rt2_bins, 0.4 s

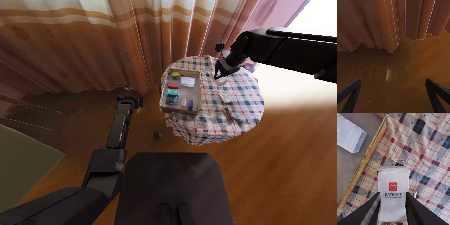R 609 -225 100, 18 8 -98, 40 -92 0, 34. L 616 265 -82, 86 8 -51, 1 -99 -14, 99. Base. Camera 219 28 418, 50 0 -87, 0 -100 0

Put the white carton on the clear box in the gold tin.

0 142 163 128 128 128 126 171 128 128 128 128 128 128 2 128 128 128
